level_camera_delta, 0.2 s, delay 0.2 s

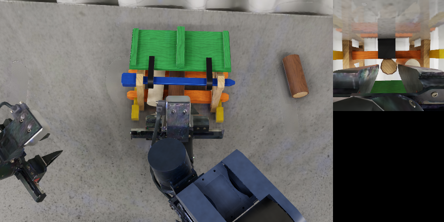R 19 782 308, 0 30 96, -100 -1 1, 38. L -202 709 198, 55 70 46, -63 -1 78, 36. Camera 834, 0 94 35, 100 0 0

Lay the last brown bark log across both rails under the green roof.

R507493471495489499499 L500500500500500500498
